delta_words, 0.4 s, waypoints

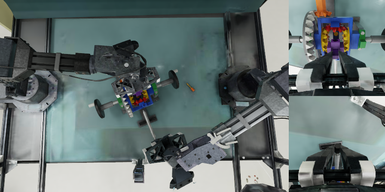R 60 684 -70, -26 96 11, -90 -20 -38, 13. L -18 619 129, 0 100 -5, 92 2 38, 11. Camera 797, 2 99 16, 100 -2 0

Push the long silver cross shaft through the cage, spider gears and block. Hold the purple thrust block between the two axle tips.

R left 2 away 2 tipnear 1 close 13 L down 12 near 2 tipaway 0 close 11
